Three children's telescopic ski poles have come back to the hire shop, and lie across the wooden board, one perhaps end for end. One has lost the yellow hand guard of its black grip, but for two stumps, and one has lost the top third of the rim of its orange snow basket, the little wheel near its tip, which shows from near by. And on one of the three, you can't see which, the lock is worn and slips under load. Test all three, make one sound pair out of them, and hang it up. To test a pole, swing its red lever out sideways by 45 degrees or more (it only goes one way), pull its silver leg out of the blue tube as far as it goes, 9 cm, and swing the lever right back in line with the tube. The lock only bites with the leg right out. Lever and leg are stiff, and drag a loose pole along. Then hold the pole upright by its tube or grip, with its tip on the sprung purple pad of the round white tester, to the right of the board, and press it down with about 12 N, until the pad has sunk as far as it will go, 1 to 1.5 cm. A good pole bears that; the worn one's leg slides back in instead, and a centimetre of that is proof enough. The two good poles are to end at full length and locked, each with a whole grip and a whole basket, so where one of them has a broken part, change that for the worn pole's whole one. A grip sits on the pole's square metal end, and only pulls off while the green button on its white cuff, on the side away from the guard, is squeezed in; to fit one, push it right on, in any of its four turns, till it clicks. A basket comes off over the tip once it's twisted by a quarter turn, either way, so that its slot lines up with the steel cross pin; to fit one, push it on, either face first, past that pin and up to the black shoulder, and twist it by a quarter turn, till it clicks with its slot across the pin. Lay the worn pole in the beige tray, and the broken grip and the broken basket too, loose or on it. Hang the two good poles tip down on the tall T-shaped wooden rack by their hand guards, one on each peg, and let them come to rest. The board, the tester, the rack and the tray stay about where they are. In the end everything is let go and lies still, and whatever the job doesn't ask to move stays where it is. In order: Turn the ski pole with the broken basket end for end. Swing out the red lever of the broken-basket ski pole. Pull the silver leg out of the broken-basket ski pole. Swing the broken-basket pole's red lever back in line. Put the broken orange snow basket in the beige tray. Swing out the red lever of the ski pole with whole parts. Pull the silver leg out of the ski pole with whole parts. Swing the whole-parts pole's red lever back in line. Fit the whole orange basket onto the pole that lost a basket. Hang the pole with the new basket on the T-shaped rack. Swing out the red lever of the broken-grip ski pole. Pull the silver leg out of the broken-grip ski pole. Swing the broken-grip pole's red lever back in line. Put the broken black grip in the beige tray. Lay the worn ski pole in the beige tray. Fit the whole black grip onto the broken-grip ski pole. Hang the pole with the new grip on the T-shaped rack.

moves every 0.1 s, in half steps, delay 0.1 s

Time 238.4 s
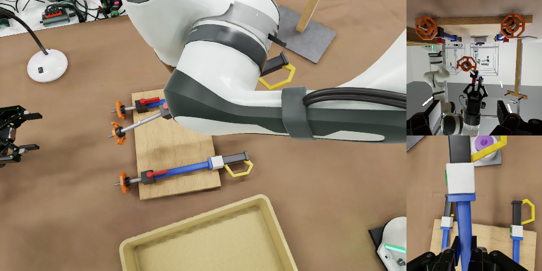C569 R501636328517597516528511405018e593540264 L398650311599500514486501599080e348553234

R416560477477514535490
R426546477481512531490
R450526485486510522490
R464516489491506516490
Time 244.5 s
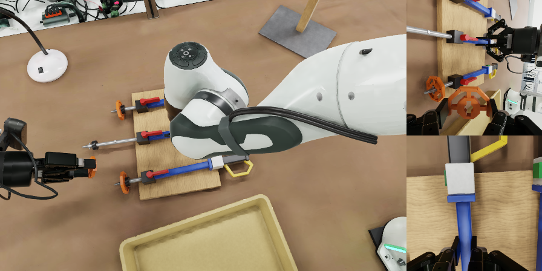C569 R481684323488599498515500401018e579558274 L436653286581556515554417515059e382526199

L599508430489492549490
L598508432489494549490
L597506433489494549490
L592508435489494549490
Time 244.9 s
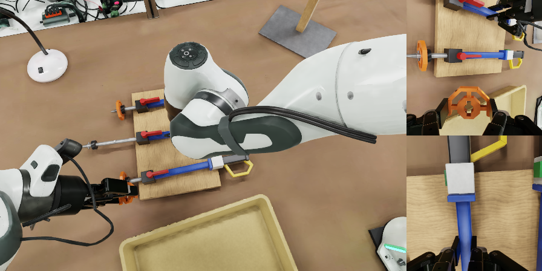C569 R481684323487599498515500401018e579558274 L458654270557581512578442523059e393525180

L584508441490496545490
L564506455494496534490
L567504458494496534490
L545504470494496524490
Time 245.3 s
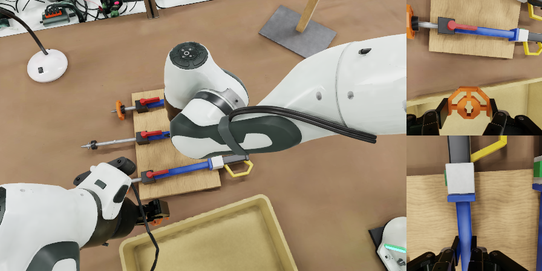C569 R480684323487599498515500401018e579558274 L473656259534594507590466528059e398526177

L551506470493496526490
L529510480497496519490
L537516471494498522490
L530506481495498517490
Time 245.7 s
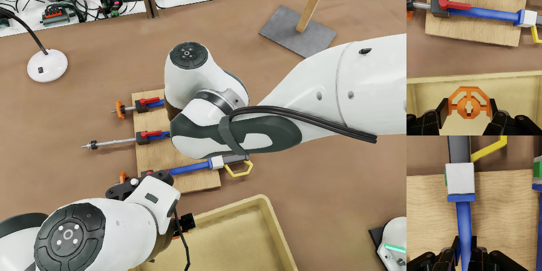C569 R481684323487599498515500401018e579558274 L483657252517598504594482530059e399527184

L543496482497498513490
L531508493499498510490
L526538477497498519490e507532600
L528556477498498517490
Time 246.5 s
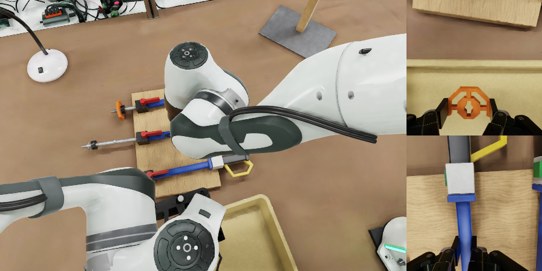C569 R481684323487599498515500401018e579558274 L493674245500600500594500533059e399538221

L504580501
L504552504
L504540501
L501518501
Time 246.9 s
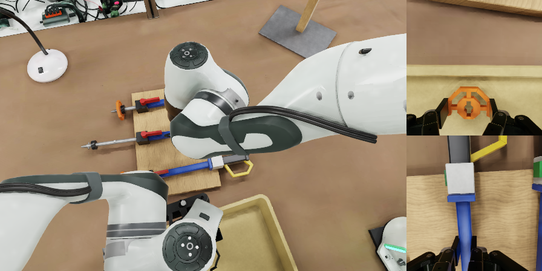C569 R481684323487599498515500401018e579558274 L493689245500600500594500533059e405545230

L501504501
hold
hold
hold
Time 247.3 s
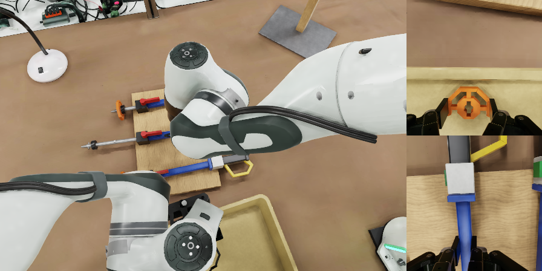C569 R481684323487599498515500401018e579558274 L493691246500600500594500533059e406547231

hold
R500500500500500500529 L499498499500500500517
R500500500500500500529 L499498499500500500517
R500498500500500500529 L499498499500500500517
R501500499500500500521 L499498499500500500511
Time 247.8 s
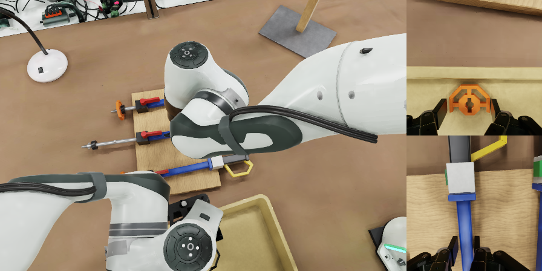C569 R480683323487599498514500401031e579557274 L493690246500600500594500533070e405546230

R507470498500500500512 L500462500
R510436501 L500430500
R514416494 L496394502
R518426486500498497500 L496388499
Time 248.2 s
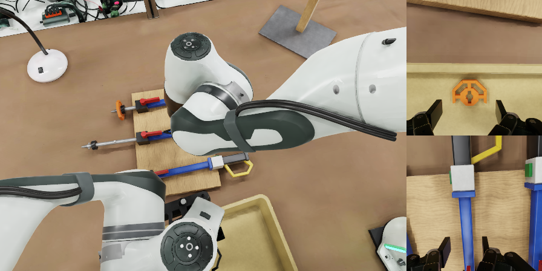C569 R481675323486599498515500401047e582553273 L493681246500600501594499533076e402542226

R514456469501496499500 L492410506496492499460
R514470457501496499500 L487432515496486496460
R516482434501494499500 L483466522495480493460
R517488421501492499500 L483482525495476493463
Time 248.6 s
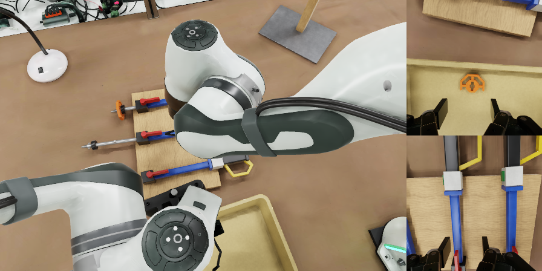C569 R484665315487599497518499402047e588546268 L492663248502600499591498541058e396533215

R515494420501492499500 L479496535494466489473
R514496430501494499500 L474498547492456485483e488490484
R510496453503496500500 L465502554493452483493e488490481
R508498464503496500500 L468502551494452486500
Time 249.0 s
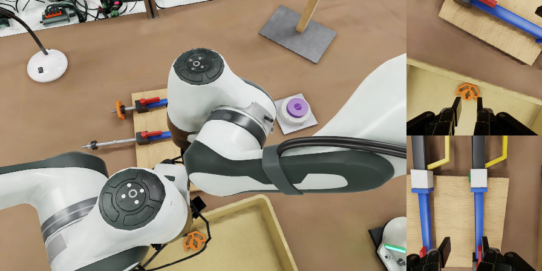C569 R486663300488599496523499403047e591541262 L487662256510599496579495562026e393531212

R505500486 L470500551494450486500
L471500557492450485500
R499498507 L469500556493450483500
R499500504 L469500553492450485500
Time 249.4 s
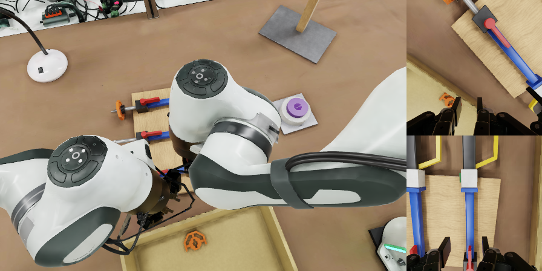C569 R488663296488599497525500403047e593539261 L480662268522598497549492587026e389530211

L469500553492450485500
L471500554494452486500
L472502553495452485500
L473502551492454485500
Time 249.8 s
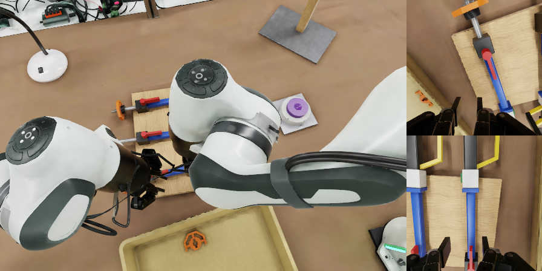C569 R488663296488599497525500403047e593539261 L473662280533595502512494599026e386530211

L477502544495462488500
L484500536495468490500
L493500523497478492500
L493500517497486495500
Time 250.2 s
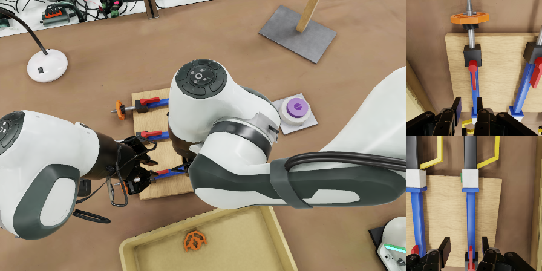C569 R487663296488599497525500403047e593539261 L468662289540591509480499598026e383531214

L496500510500494497500e503500503
L503500503
L506500500
hold
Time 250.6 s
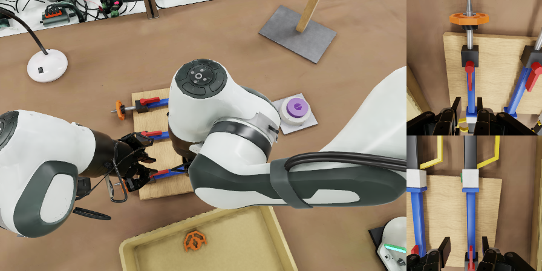C569 R487663296488599497525500403047e593539261 L467662291541591510476500597026e383531215

hold
hold
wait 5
R501534496500502500500 L508528499
R502568491 L517556499500502500500
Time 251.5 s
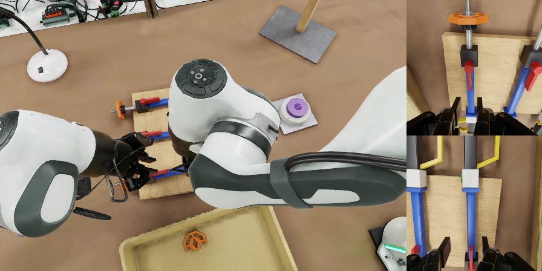C569 R488664296488599497525500403047e592540261 L467663291541591510476500597026e384532216

R497590492 L526572501
R493582493 L523564507500502500500
R493554496 L519542509
R491540498 L517530507
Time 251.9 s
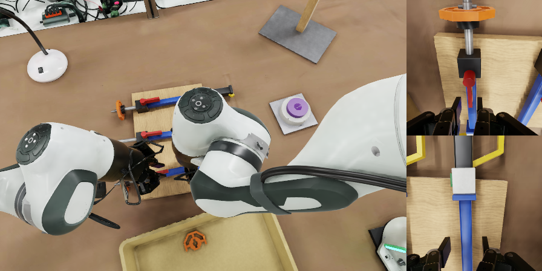C569 R488680295489599498524500403047e585546263 L471676291541591509477500597026e385539227

R494518498499502501460 L506516505
R497506497499502501460 L500506503
R499498499500500500460
R500498500500500500465
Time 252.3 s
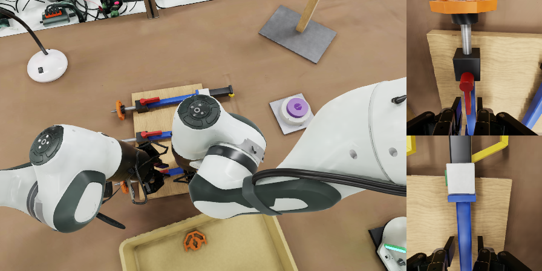C569 R487684294488599498523500403030e583548263 L473679292541591509477500597026e387541230

R500498500500500500474
R501500499500500500481
R501500499500500500481
R501500499500500500481
L498498517
L496500534
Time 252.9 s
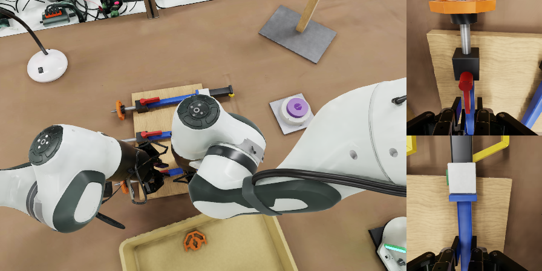C569 R487684295489599498523500403018e583548263 L473679292541591509477500597026e387541230

L488502543
L484504539
L478502531
L479502524
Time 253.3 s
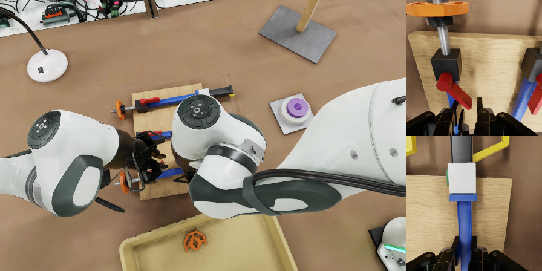C569 R487684295488599498523500403018e583548263 L470679299541591509477500597026e386542232

L488502513
L498502506
L500480503
L500460503
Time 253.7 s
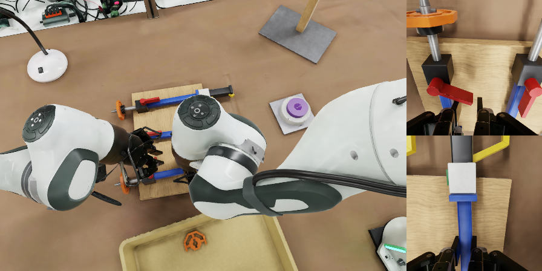C569 R487684294489599498523500403018e583548263 L468678301541591509477500597026e385542232

L491460492499500504500
L482476481498500509500
L457496461494500519500
L436500449493500529500
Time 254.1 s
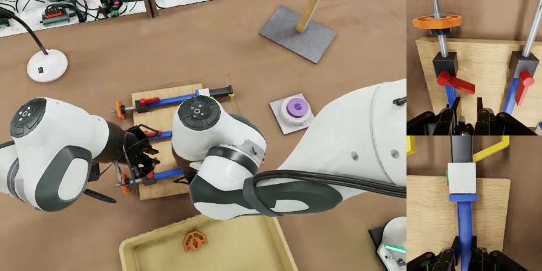C569 R487684294489599498524500403018e583548263 L465672298536593508477500597026e385537225

L432498447493500532500
L443498452496500526500
L460518470495500517500
L471530482498500511500
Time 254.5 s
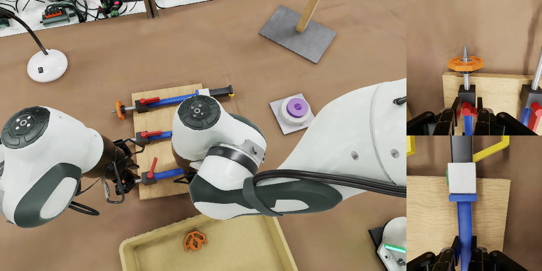C569 R487684294489599498523500403018e583548263 L452672288518598504478500597026e389532215

L493546493
L501558499
L504556504
L504544504
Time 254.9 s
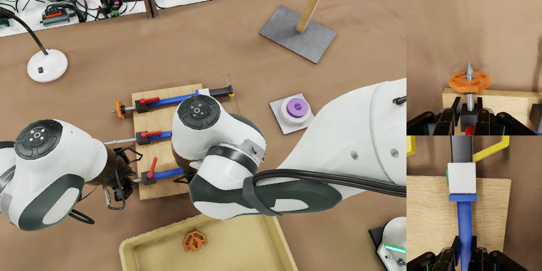C569 R487684294489599498523500403018e583548263 L450682286514599503478501597026e389534219

L503518505501500501474
L503506503501500501474
L503502503500500500477
L500502503500500500487
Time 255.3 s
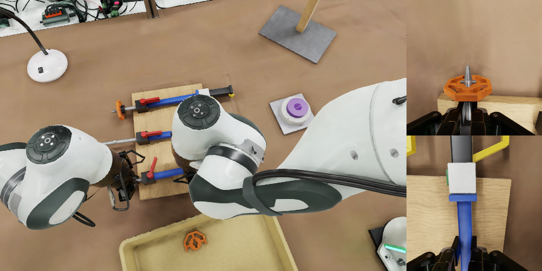C569 R487684294489599498523500403018e583548263 L450686286514599503478500597012e390536223

L500502503500500500489
L500502503500500500489
L476502497500500500489
L450502490
L424502483
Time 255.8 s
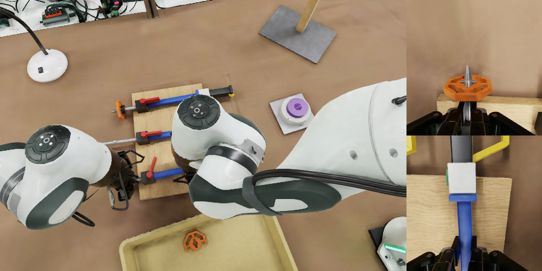C569 R486684295488599498523501403018e583548263 L448686286514599503478500597011e389536222

L417502479
L425500482
L431500484
L447500488
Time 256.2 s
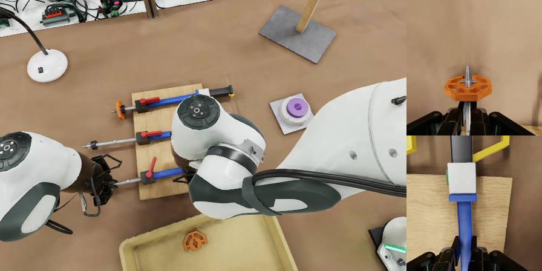C569 R486684295488599498523501403018e583548263 L435686283514599503478500597011e385533218

L461500490
L481500494e505494488
L490500496
L494500498
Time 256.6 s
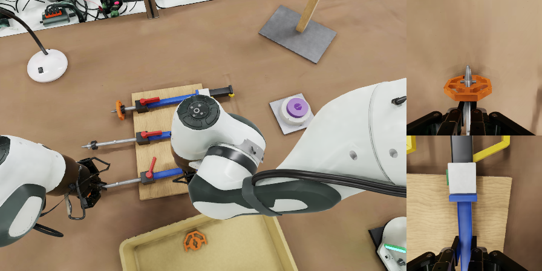C569 R486684294488599498523501403018e583548263 L428686281514599503478500597011e383532216

L494500498
L493500499
L493500499
L493500499
L493500499
L493498499500500500540
L493498499500500500540
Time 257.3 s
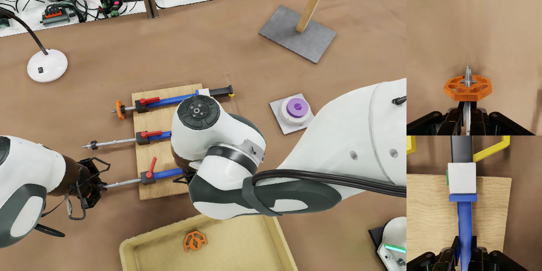C569 R486684294488599498523500403018e583548263 L428686281514599503478500597011e384532215

L493498499500500500540
R503500505 L496498496499500501535
R503500505 L514488499502500489525
R503500505 L532476507506500476515
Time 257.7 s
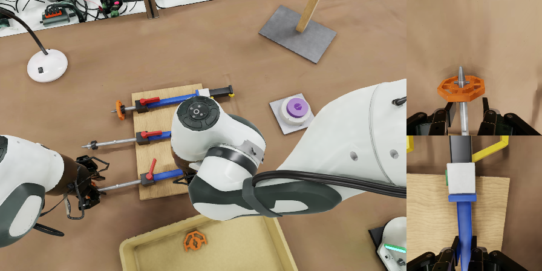C569 R487684294489599497524500403018e583548263 L427685282515599503477500597045e383531215

L546468514508500467506
R493500499 L552470514508500467500
R493500499 L560476516507500471500
R493500499 L563482519504500477500
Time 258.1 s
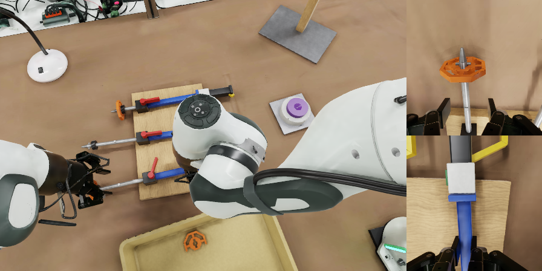C569 R488684294489599497523500403018e583548263 L435680284534594508477500597056e379531214

R493500499 L578492521502500489500
R494500500 L585496528
L591502524
L587502526
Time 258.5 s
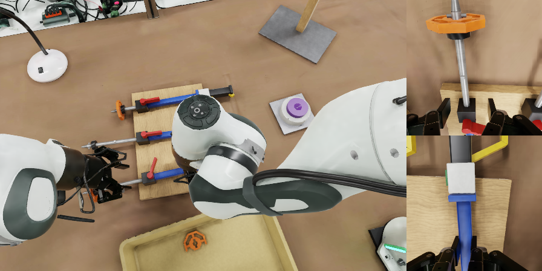C569 R487684294489599498523500403018e583548263 L449678287541591509478500597056e378535221

L574504523
L569504519
L560500508
L552500501
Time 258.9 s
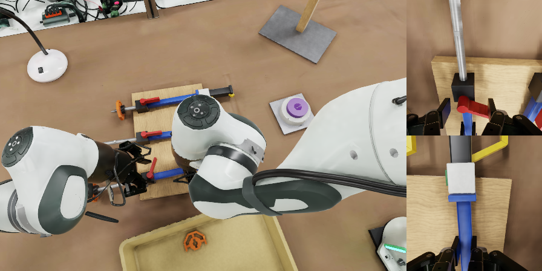C569 R487684294489599498523500403018e583548263 L463679291541591509477500597056e385538226

L546500485
L544500472
L536500468
L531500471
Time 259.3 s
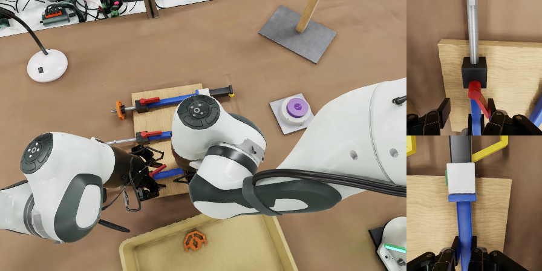C569 R487684294489599498523500403018e583548263 L471679287541591509477500597056e390538226

L519498485
L512496492
L508496497
L510496498
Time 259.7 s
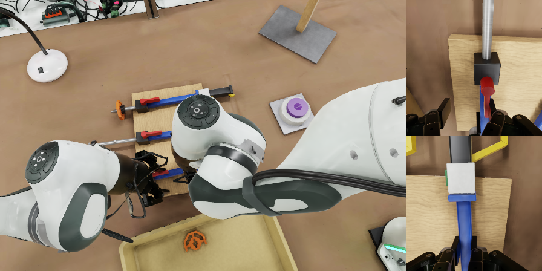C569 R487684294489599498523500403018e583548263 L473679285541591509477500597056e391538225

L510498498
L510498498
L507498498
L507498498
L507498498
L504500498
hold
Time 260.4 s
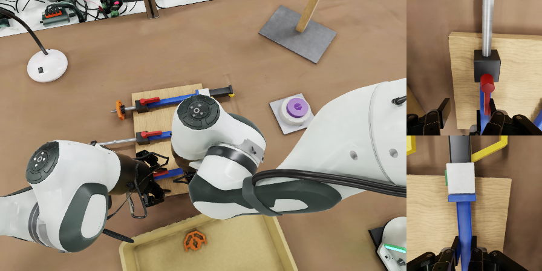C569 R487684294489599498523500403018e583548263 L473679285541591510477500597056e391538225

hold
L499470504
L495438509
L477412520
L458416527500496503500
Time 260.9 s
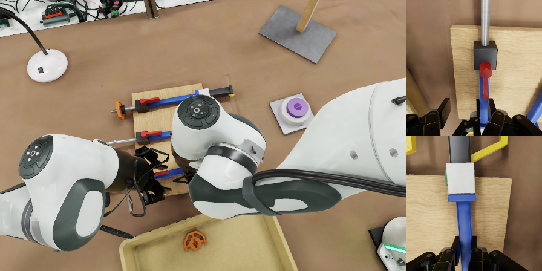C569 R487684294488599498523500403018e583548263 L474671286541591509477500597056e390535220

R503464500 L437432538
R503428500 L428438545499500504500
R519384506504498493490 L415436550
R535372512508496485490 L414434552498502506500
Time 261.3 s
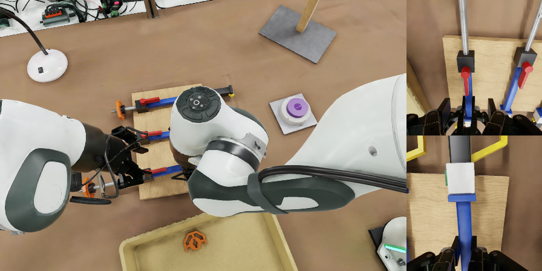C569 R487675295489599498524501403018e587545262 L462656294540591510476500597056e389528206

R550380523511494478490 L427444543
R554388527513492477490 L440456535
R561392533515490474490 L456472525500500503500
R564390533518490473490 L464478519
